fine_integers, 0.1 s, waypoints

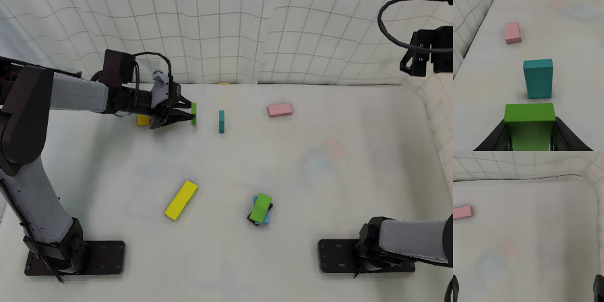R 271 -359 320, 46 -1 -89, -3 -100 -1, 98. L 335 81 77, 7 -91 -40, -100 -4 -8, 30. Camera -91 4 738, 43 -2 -90, -1 -100 2
27101,-35901,32023,-30499,541,-7486,9820,33541,8095,7721,15178,-15442,10809,2966

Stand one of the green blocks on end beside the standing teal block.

27110,-35899,32050,-30495,536,-7504,9820,32634,6361,6921,14657,-14578,10322,0
